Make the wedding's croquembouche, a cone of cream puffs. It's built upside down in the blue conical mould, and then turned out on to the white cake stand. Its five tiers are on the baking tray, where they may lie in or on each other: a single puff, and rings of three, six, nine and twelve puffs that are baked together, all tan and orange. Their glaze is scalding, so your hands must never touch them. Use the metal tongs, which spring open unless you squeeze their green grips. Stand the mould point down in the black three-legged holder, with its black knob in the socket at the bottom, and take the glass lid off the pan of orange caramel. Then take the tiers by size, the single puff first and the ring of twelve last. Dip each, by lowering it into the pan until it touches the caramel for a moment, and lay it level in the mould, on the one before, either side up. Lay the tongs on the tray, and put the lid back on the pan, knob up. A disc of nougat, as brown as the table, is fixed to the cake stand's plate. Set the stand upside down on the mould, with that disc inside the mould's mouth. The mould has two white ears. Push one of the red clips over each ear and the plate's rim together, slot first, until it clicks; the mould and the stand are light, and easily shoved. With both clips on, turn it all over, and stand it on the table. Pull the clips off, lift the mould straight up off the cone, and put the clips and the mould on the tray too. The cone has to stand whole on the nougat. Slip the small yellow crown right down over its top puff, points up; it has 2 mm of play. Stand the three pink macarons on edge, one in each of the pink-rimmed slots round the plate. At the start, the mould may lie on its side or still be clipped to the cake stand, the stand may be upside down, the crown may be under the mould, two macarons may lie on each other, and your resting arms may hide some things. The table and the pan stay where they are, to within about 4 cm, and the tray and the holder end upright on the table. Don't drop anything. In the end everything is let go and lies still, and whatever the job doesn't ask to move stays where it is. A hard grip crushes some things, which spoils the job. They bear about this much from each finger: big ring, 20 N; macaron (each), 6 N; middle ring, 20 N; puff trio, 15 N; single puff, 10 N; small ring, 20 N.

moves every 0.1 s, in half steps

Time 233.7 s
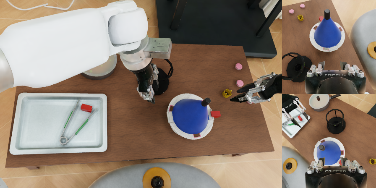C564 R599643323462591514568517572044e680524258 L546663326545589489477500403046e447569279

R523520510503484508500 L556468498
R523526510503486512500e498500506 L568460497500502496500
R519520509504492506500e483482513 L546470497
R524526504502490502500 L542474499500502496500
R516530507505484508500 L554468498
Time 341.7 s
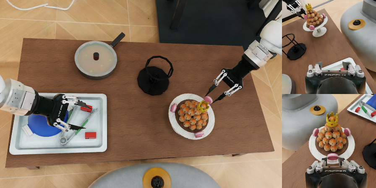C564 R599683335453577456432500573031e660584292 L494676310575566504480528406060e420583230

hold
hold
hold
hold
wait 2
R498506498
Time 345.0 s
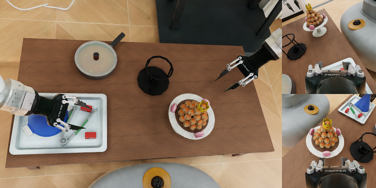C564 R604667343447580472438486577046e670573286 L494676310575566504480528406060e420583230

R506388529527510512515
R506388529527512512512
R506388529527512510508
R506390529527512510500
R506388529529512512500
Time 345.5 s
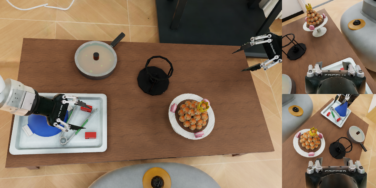C564 R605639352437578498450461577059e683564271 L494676310575566504480528406060e420583230

R508390529529512512500
R508390529527512510500
R508388529527512510500
R505432516518506507500e516508469
R502478502506502502500e507512488
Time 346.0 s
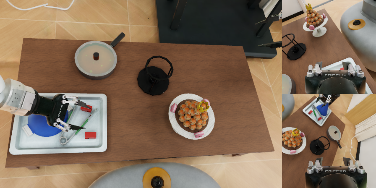C564 R607617358432571519460443572059e690562260 L494676310575566504480528406060e420583230

R498504496
hold
hold
hold
hold
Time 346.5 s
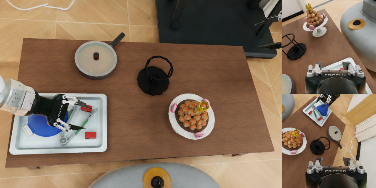C564 R607617358432571519460443572059e690563260 L494676310575566504480528406060e420583230

hold
hold
hold
hold
hold
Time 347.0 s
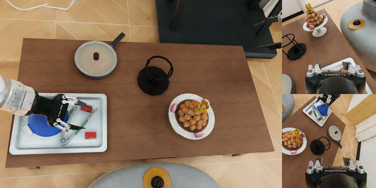C564 R607617358432571519460443572059e690563260 L494676310575566504480528406060e420583230

hold
hold
hold
hold
hold
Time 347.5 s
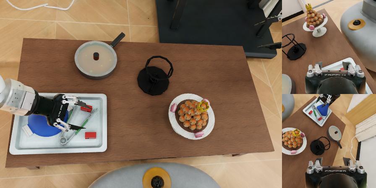C564 R607617358432571519460443572059e690563260 L494676310575566504480528406060e420583230

done
